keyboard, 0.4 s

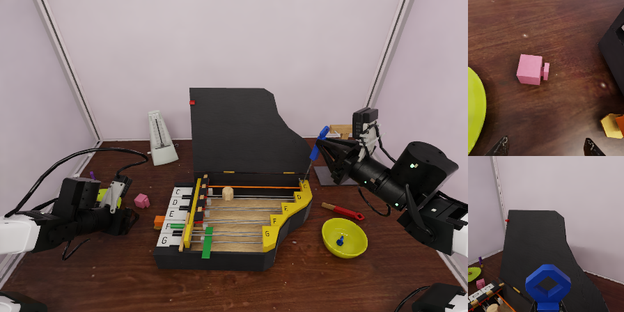R 196 323 453, -61 -10 78, 78 7 62, 14. L -311 570 450, 24 69 68, 95 -4 -30, 63. Camera 630, 0 62 78, 100 1 0

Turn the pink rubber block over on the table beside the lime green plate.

R> d36 f22 w33 e10 l1 x14 L> a10 f25 w22 i3 e1 l1
